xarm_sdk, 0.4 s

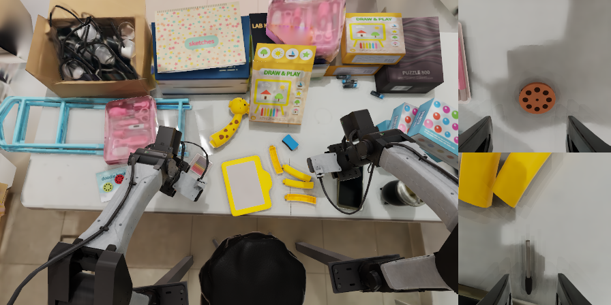R 314 -259 41, 0 14 -99, 99 11 1, 33. L 334 213 38, 2 0 -100, -82 58 -1, 55. Camera 202 65 789, 25 -3 -97, -12 -99 0
right.set_servo_cartesian([313.8, -258.7, 41.0, 179.3, -7.8, 96.5])
right.set_gripper_position(288)
left.set_servo_cartesian([334.3, 212.8, 37.6, -179.2, 0.7, -125.2])
left.set_gripper_position(473)

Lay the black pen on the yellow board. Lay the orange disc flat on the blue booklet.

right.set_servo_cartesian([303.8, -257.8, 15.2, 181.4, -7.9, 96.1])
right.set_gripper_position(296)
left.set_servo_cartesian([324.3, 213.9, 16.7, -180.8, 0.0, -126.2])
left.set_gripper_position(476)
